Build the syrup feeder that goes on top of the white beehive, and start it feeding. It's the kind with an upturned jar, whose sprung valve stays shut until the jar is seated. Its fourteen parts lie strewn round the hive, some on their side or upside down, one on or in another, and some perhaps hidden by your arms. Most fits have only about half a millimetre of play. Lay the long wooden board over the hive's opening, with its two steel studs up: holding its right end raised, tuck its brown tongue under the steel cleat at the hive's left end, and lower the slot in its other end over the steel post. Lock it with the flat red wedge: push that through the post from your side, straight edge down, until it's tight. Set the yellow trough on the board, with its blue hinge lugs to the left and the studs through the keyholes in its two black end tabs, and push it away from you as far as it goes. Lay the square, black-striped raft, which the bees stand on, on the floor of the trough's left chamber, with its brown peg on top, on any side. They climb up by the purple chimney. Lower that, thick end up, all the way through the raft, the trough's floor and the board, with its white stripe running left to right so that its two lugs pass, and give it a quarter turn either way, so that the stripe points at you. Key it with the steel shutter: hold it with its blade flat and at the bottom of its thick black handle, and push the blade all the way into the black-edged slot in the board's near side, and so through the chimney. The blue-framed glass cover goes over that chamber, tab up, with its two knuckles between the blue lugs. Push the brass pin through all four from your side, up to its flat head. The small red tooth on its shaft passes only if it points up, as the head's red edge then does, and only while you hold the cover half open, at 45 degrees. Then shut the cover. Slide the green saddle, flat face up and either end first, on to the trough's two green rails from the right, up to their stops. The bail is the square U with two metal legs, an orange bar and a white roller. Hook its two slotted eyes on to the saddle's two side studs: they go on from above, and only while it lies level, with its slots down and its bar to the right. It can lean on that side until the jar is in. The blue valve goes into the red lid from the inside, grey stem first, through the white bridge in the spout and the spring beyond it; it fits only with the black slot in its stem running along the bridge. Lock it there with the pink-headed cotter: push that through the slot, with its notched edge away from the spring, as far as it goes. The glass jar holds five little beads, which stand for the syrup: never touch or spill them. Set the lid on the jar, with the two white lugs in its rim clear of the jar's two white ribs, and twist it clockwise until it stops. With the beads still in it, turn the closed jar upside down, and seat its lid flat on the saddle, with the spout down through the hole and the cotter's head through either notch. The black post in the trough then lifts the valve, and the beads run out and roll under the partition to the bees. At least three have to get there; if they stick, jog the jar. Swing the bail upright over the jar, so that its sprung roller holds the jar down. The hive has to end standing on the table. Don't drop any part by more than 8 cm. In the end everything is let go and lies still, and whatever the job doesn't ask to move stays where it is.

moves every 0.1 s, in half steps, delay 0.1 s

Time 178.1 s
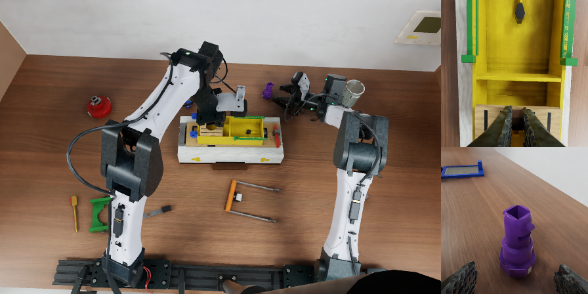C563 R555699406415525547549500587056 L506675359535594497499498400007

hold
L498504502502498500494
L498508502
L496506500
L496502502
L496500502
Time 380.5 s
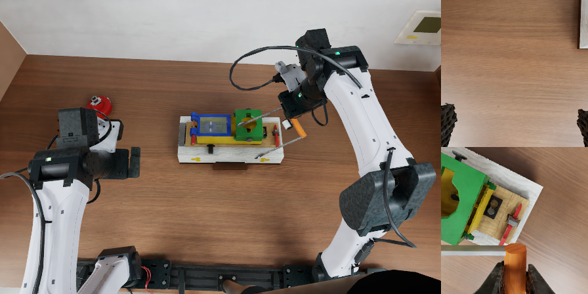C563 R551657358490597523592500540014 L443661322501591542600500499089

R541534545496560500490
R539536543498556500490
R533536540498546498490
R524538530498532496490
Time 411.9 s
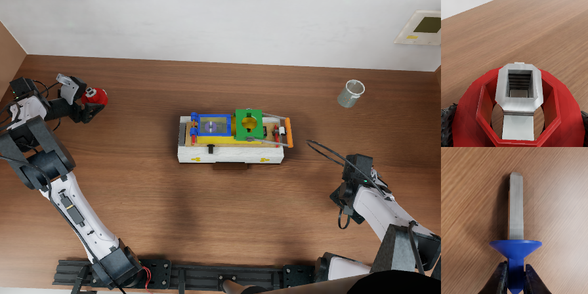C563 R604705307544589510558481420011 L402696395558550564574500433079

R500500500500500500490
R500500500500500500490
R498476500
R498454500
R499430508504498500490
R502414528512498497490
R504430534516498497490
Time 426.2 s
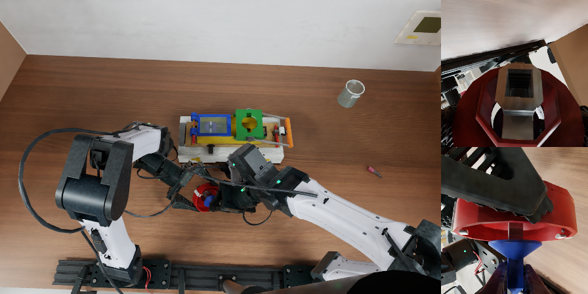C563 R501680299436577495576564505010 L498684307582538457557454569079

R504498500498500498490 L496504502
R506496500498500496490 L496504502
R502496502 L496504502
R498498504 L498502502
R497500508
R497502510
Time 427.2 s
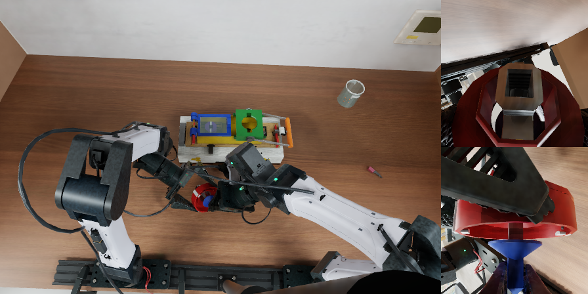C563 R500681299436577493577564505010 L497685307581540457558455568079

R495506518 L504496500
R493508519 L506496500
R493510521 L506496500
R492510523 L506494498
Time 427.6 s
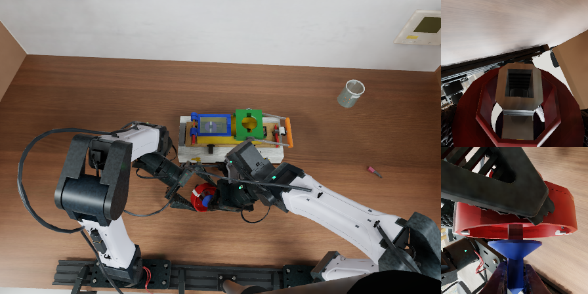C563 R500681300436576491576564504010 L497685307581541457558455567079

R492510525506502496491 L508492499
R492510527506502496491 L510492497
R494508527508502495491 L510490497498500494490
R494506525508502495490 L512488497498500494490
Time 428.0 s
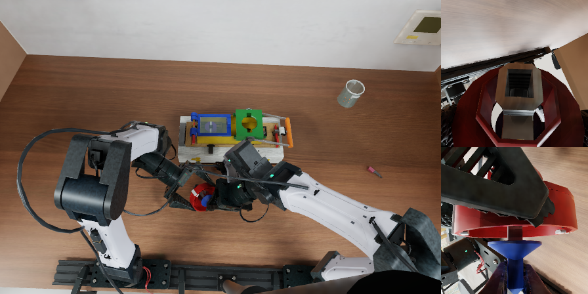C563 R499682300436576490576565503010 L496686307580542458559455567079

R496506522508502495490 L512488495498500494490
R496506522508502495490 L512488495497500492490
R496506522508502495490 L512488493497500492490
R496506522508502495490 L514488493497500492490
R495506520508502495490 L514488493497500492490
R495506520508502495490 L514488493497500492490
R496506522508502495490 L514488493497500492490
R496506522508504495490 L514488493497500492490
R495506520508502495490 L514488493497500492490
R496506522508502495490 L514488493497500492490
R496506522508504495490 L514488493497500492490
R499502516508502495490 L514488493497500492490
R501500512508502495490 L514488493497500492490
R505498508508502495490 L514488493497500492490
R508494503508504495490 L514488495497500492490
R510492499508504495490 L512488495497500492490
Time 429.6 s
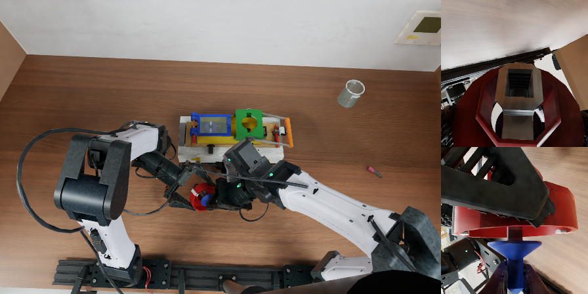C563 R499682300436576490576565503010 L496686308580543458559455567079

R512492497508504495490 L510490495498500494490
R508494499508502497490 L506494498
R508494495508502497490 L504496498
R510492493508502497490
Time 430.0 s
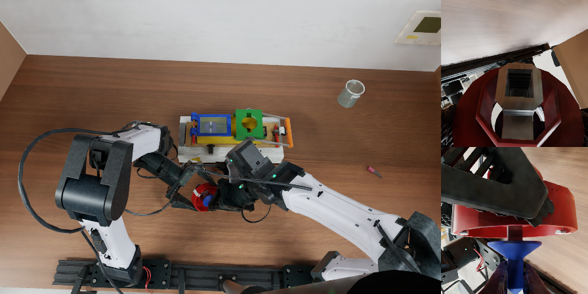C563 R500681300437577490577564503010 L497685307581540457559454567079

R508494493508502497490
R506494494 L496504502
R504494494 L492506503
R503496492 L492508503
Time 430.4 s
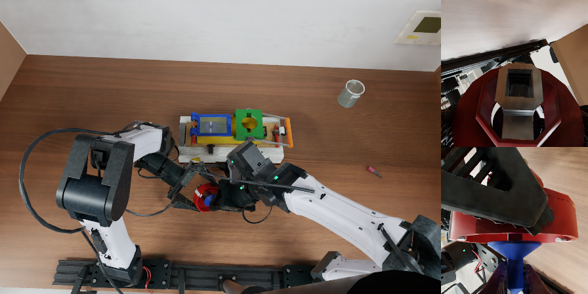C563 R501680300437577492577563504010 L499684307582538456558453567079

R503496492 L492508503
R503496492 L492508503
R504496494 L492508501
R502496494 L494508500
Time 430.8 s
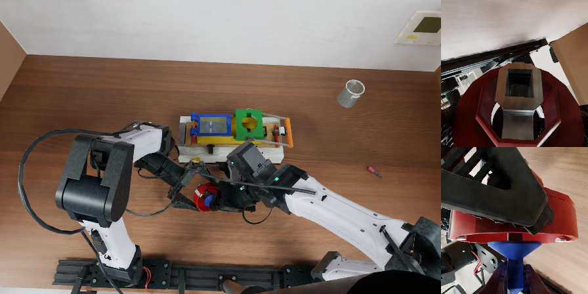C563 R501680300437578494578563504010 L499683307582538457557452567079

R502498494 L492510499
R502498494 L492510499
R502498494 L492510499
R502498494 L494508498
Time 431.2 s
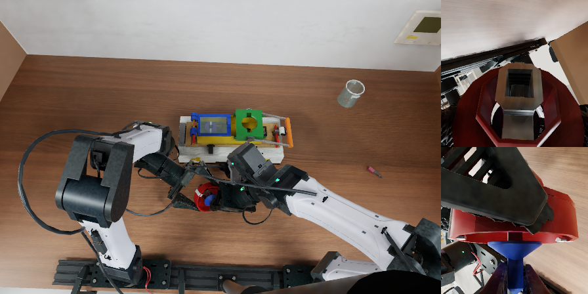C563 R501680300438578495578563505010 L499683307582537457557452567079

R500498494 L492508499
R500498496 L492508499496500506490
R500500496 L492510499
R500500496 L492510501
L492510499
L492508499
L492508499
L492508501
L492510501
L492510501
R498500500 L494508500
R498502500 L494508500
R498504502498498500491 L494508500
R498504502 L494508500
R498506504 L494508500
R496506506 L494508500
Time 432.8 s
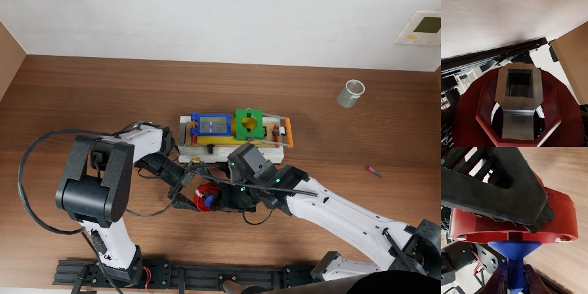C563 R501680299437578495578563504010 L499683306582537456557453567079

R496506506496498500491 L494508500
R496508506 L494508500
R495510508 L494508500
R495510510 L494508500
R495510510 L494508500
R495510510 L494506502
R495510512 L496506502
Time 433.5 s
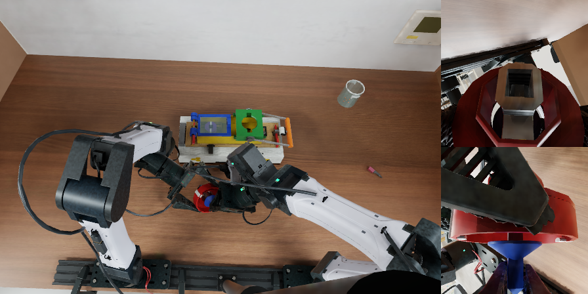C563 R501680299437577494577563504010 L499683306581538456558453567079

R493510515 L496506502
R493510515 L496504502
R493510517 L496504502
R493510519 L498504502
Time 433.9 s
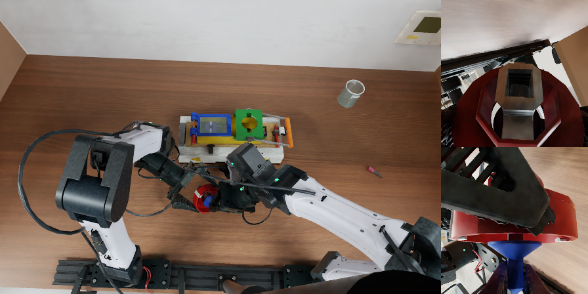C563 R501680299437577493577564504010 L498684306581539456559454567079

R493510517 L498502502
R495510516
R495510516
R495508516
R495508516
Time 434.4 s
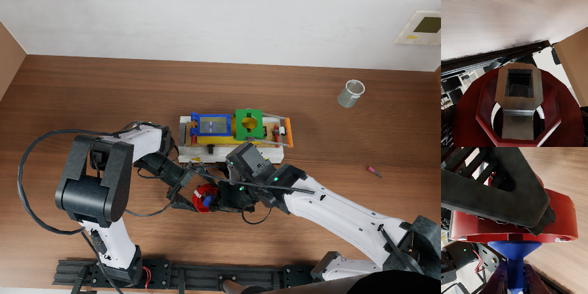C563 R500681299437577492577564504010 L498684306581540456559455567079

R499508514
R501506512 L504500498
R501506510 L506498496
R501504508 L506496496
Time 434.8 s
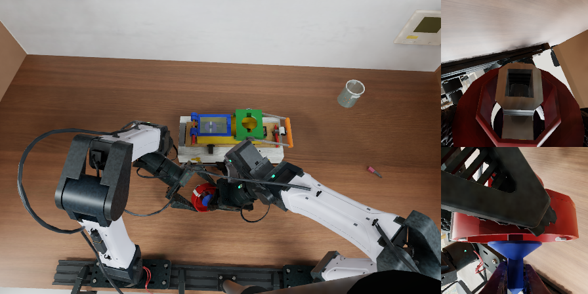C563 R499681300437577491577564504010 L497685307581540457559456568079

R503502508 L506496496
R503502508 L506496498
R501502508 L504496498
R500502506 L504496500
R500502506 L504496500
R502502506 L502496500
R502502506 L502496500
R500502504 L502496500
L502496500
L502496500
R500500504 L502496500
R500500504 L502496500
R500500504 L502496500
R502500504500504502508 L502496500
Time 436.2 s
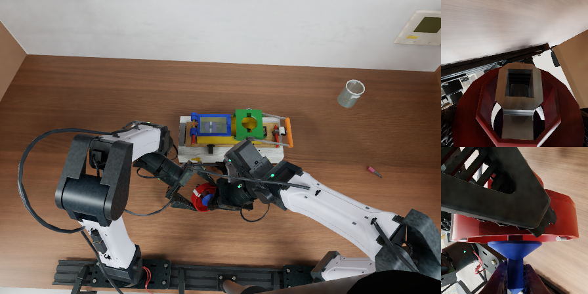C563 R499681300437577491577564504010 L497685307581541457559455567079

R502500504498506504500
R502500500498506506500
R502502498497506508500
R502502498497506508500 L504498498
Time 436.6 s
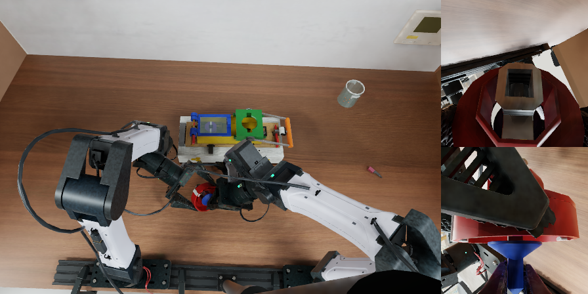C563 R499681301436577491577564503011 L497685307581540457558454567079

R504500494494504506500
R505500492494504506500
R504500494494502506500 L498504500
R504502494494502506500 L498504500
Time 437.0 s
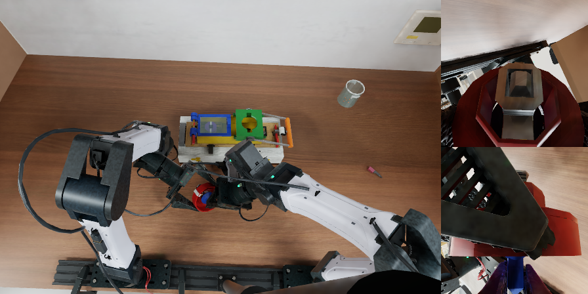C563 R499682302435576494576565502011 L498684307582539457558454567079

R504500494494500504500 L496504500
R502500494494500504500 L496504500
R502502494494500504500 L496504500
R500502496494500504500 L496504500
R500502496494500504500 L496504500
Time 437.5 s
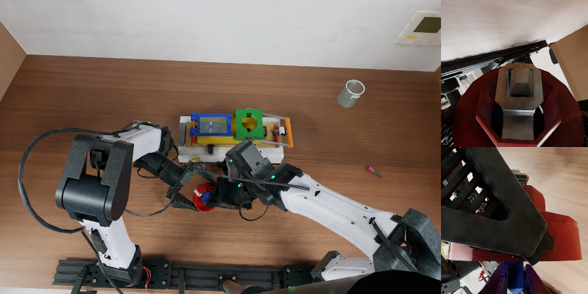C563 R499682302434575494575566502011 L498684307582538457557454567079

R498502496494500504500 L496504498
R498502498494500504500 L496504500
R500502496494500504500
R500500496494500502500
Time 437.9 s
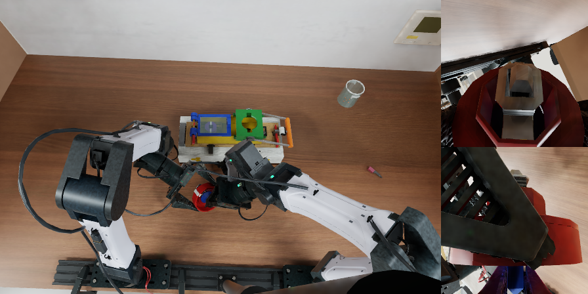C563 R498683303434575494575566501011 L498684307581539457558454567079

R502500496494500502500
R502500496494500502500
R502498496494500504500
hold
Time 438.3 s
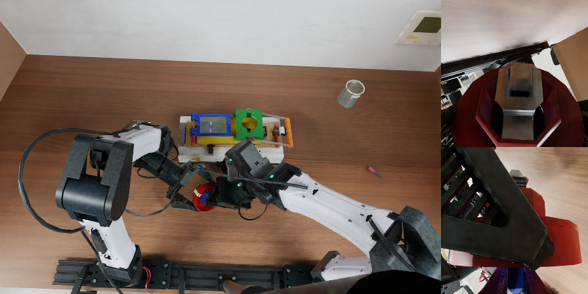C563 R498683303434575493575566501011 L498684307581540457558454567079

R500500496
hold
R500500496
hold
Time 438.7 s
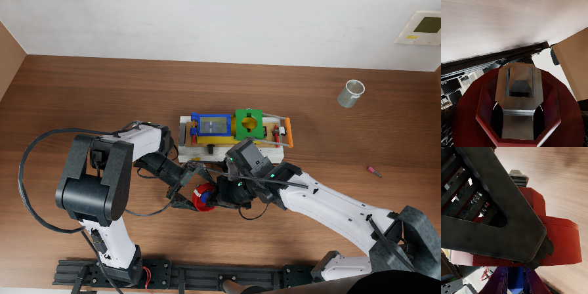C563 R498682303433574493574567500011 L498684307581540457558454567079

hold
hold
hold
hold
